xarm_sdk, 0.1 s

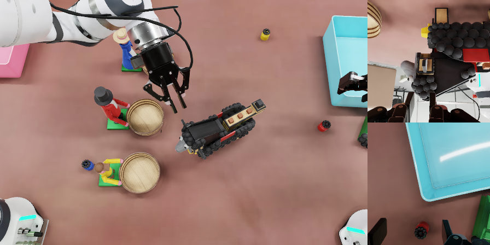R 386 -468 152, 16 9 -98, -26 -96 -13, 70. L 308 39 216, -75 -41 -51, 49 -87 0, 20. Camera -4 -1 896, 36 3 -93, 3 -100 -2
right.set_servo_cartesian([385.5, -468.3, 152.4, -172.7, -7.4, -16.2])
right.set_gripper_position(684)
left.set_servo_cartesian([307.9, 38.8, 215.9, -179.7, 59.0, 29.3])
left.set_gripper_position(193)

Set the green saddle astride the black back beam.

right.set_servo_cartesian([373.8, -516.0, 132.5, -175.5, -7.8, -19.3])
right.set_gripper_position(679)
left.set_servo_cartesian([307.9, 38.8, 215.7, -179.7, 59.0, 29.3])
left.set_gripper_position(188)
